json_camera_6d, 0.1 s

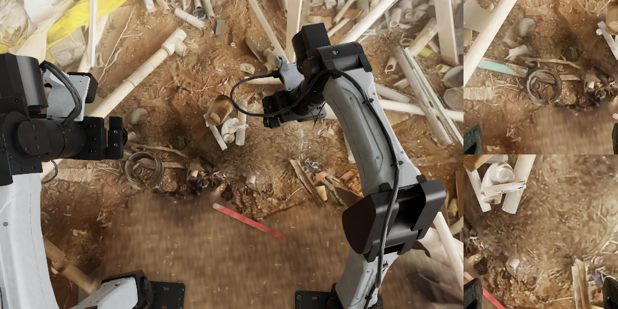R 119 -84 712, -25 25 94, 93 -21 30, 85. L -244 -35 551, 4 -11 99, 100 4 -4, 98. Camera 801, -1 -38 -93
{"right": {"position": [0.119, -0.084, 0.712], "rotation": [-0.274, -0.944, 0.183, 0.930, -0.211, 0.302], "gripper": 0.085}, "left": {"position": [-0.244, -0.035, 0.551], "rotation": [0.031, -0.993, -0.114, 0.999, 0.036, -0.037], "gripper": 0.098}}

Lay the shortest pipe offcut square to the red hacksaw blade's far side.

{"right": {"position": [0.085, -0.096, 0.732], "rotation": [-0.332, -0.923, 0.195, 0.891, -0.238, 0.387], "gripper": 0.084}, "left": {"position": [-0.244, -0.035, 0.551], "rotation": [0.031, -0.993, -0.114, 0.999, 0.036, -0.037], "gripper": 0.098}}
